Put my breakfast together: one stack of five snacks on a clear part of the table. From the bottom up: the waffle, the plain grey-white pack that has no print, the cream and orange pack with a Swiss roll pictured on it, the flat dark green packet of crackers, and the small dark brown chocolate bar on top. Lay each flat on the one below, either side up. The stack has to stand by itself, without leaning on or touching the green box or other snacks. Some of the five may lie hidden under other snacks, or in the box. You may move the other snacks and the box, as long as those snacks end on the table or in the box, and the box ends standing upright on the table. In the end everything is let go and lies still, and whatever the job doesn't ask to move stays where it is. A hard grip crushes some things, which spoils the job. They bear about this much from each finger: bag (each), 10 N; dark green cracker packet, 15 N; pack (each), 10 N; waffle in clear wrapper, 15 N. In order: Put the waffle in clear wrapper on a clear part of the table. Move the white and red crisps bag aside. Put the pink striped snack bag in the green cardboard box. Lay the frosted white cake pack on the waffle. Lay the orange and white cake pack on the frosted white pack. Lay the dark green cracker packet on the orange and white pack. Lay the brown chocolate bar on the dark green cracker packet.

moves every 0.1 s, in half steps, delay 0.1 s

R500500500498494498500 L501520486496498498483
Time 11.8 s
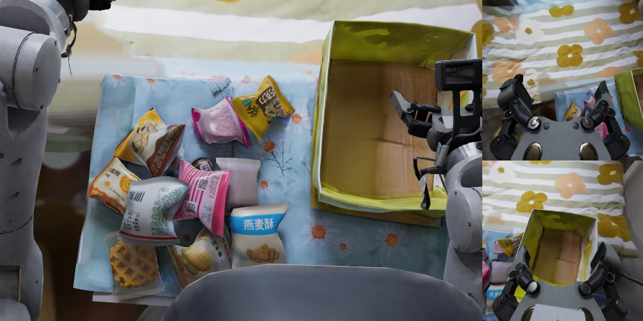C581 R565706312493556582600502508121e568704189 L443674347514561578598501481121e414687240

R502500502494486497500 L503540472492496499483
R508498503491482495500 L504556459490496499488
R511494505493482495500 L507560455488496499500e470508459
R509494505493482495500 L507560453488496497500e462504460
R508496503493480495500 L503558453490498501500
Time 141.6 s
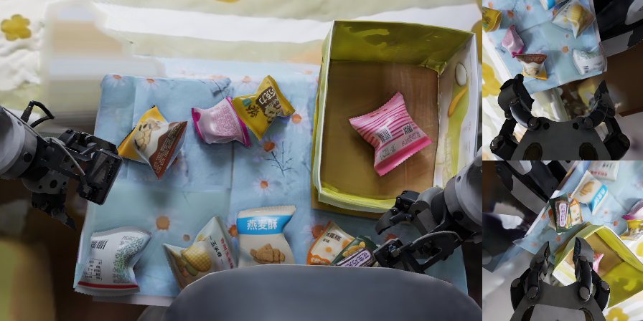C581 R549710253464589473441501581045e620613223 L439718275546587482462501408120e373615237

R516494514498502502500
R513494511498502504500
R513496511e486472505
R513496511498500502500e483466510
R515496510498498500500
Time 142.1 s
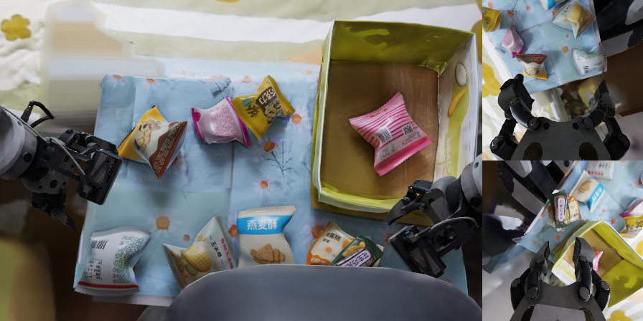C581 R552708256460587471442500581045e619610224 L439718275546587482462501408120e373615237

R509498509
R504498504e488480505
Re488480505
hold
hold
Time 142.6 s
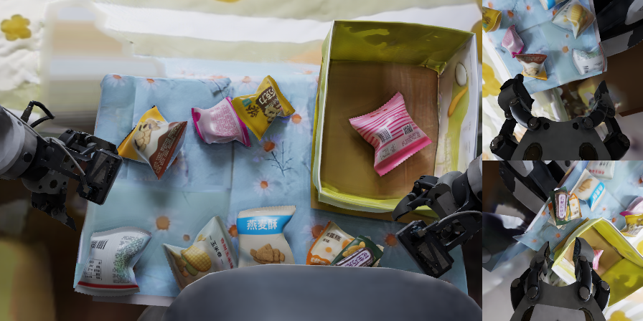C581 R553708257460587471441501581045e616606226 L439718275546587482462501408120e373615237

hold
hold
hold
hold
hold
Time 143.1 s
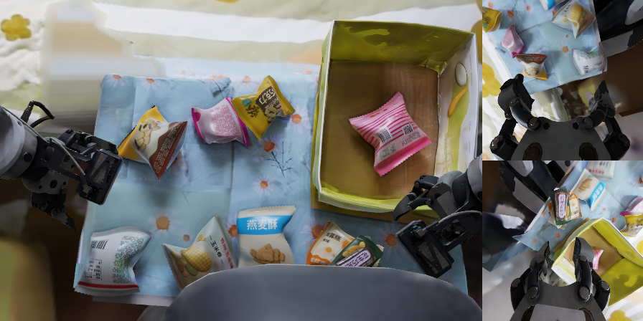C581 R553708257460587471441501581045e616606226 L439718275546587482462501408120e373615237

hold
hold
hold
hold
hold
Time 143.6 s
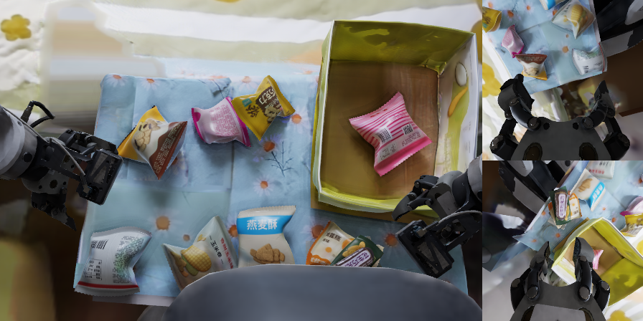C581 R553708257460587471441501581045e616605226 L439718275546587482462501408120e373615237

hold
hold
hold
hold
hold
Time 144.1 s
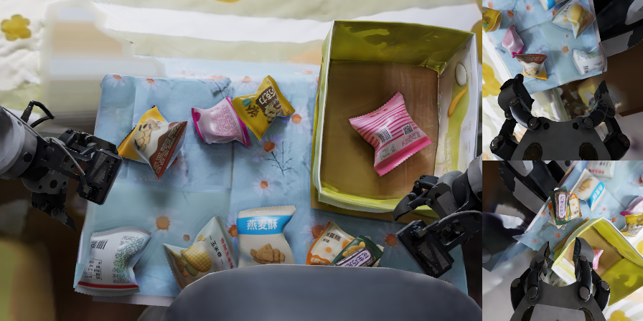C581 R553708257460587471441501581045e616605226 L439718275546587482462501408120e373615237

done
